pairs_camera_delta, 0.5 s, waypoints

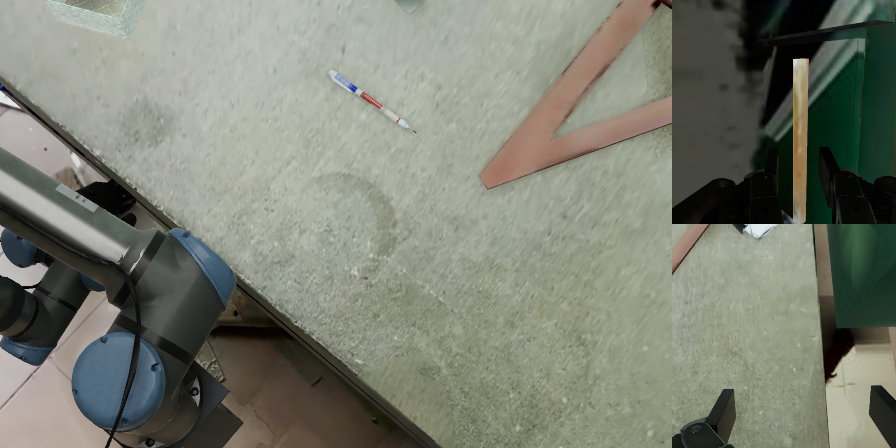R 403 217 825, 32 -7 94, 76 61 -21, 88. L -356 -88 1589, 51 -40 76, -39 68 62, 30. Camera 1262, 0 -29 -96

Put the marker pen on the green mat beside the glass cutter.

L: position x=-76 y=+78 z=-54 rotation rx=+0.1 ry=-0.4 rz=-0.3 grip=+4
